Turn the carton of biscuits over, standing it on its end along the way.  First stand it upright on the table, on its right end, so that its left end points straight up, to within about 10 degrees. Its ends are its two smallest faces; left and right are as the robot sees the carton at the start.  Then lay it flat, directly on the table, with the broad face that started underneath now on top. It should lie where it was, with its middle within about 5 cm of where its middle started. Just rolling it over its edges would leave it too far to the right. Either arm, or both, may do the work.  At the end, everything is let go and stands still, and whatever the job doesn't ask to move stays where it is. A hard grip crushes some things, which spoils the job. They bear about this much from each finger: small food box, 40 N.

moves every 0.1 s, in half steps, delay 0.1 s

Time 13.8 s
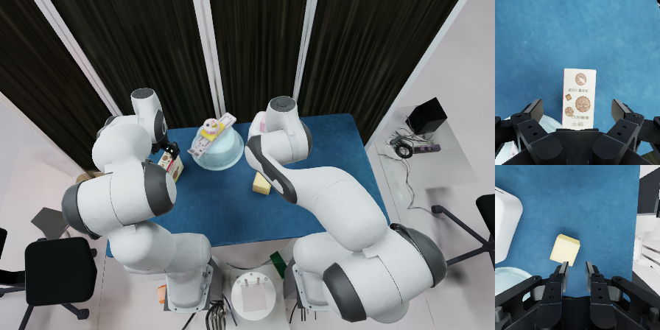C562 R518737378499600498505498400022e557641270 L408759401496599487405500531085e431638307

hold
hold
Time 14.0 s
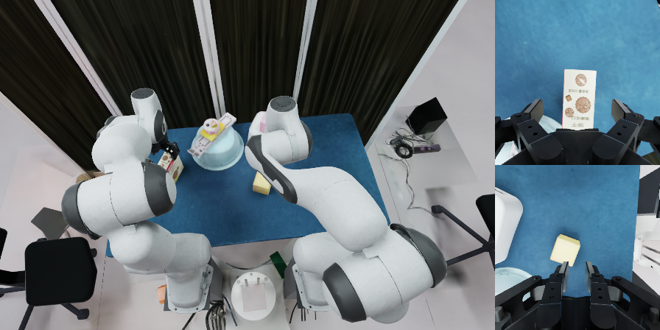C562 R518737378499600498505498400022e557642270 L408759400496599487405500531085e431638307

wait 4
L499520506500502500495
L497540510500502500495
L497564510500502500486
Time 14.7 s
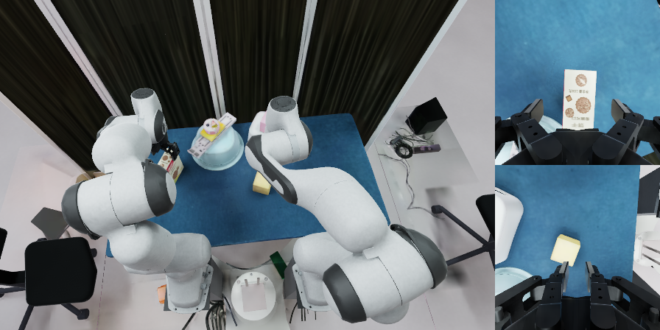C562 R518736378499600498505499400022e557642270 L408760400496599487405500531084e431638307

L497586510500502500490
L497590510500502500483
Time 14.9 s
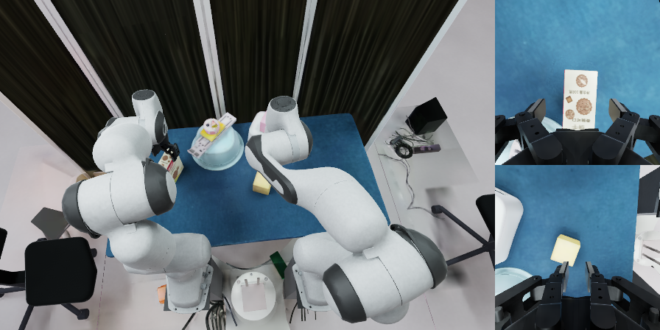C562 R518736378499600498505499400022e557642270 L408762400496599487405500531074e431638308

L495582511500502500492
L495560513500502500493
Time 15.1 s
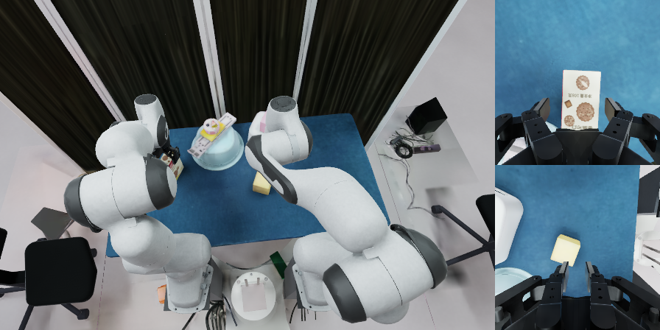C562 R518736378499600498505499400022e557642270 L408768400496599487405500532065e430638312

L495542513
L495526513502500500480
